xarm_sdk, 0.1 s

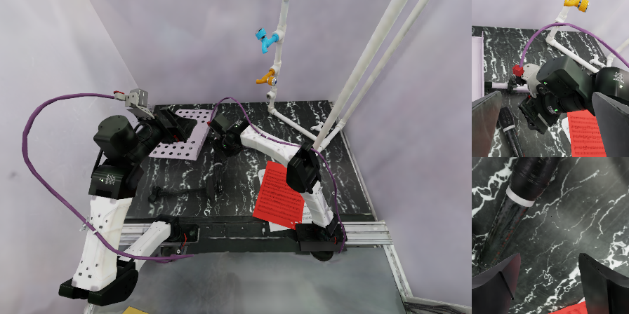R 319 78 111, 27 28 -92, 63 -78 -5, 58. L 262 202 420, 91 -41 -11, -33 -85 41, 86. Camera -121 27 853, 51 2 -86, 0 -100 -2
right.set_servo_cartesian([319.2, 77.9, 111.4, -176.8, -22.9, 37.5])
right.set_gripper_position(575)
left.set_servo_cartesian([262.1, 202.1, 420.1, 105.1, -64.6, 51.9])
left.set_gripper_position(850)

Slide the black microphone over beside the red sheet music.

right.set_servo_cartesian([305.6, 87.9, 96.5, -175.3, -18.6, 20.7])
right.set_gripper_position(574)
left.set_servo_cartesian([262.0, 202.0, 420.3, 105.1, -64.6, 52.0])
